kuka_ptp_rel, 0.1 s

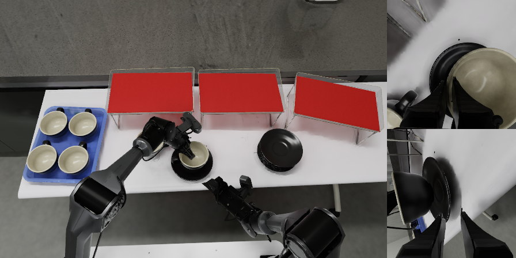R joints 36 96 -14 1 -45 91, 268 -104 46, 69 48 -53, -44 -31 -85, 21. L joints -32 122 -98 -14 53 27, 399 -12 91, 18 -32 -93, -80 -60 5, 7. Camera 1 0 936, 48 -5 -88, -4 -100 3

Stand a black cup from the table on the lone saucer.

R: GRIP(21.9)
L: PTP_REL {A1 0.03, A2 0.34, A3 -0.01, A4 0.08, A5 -0.05, A6 0.03}
L: GRIP(0.0)
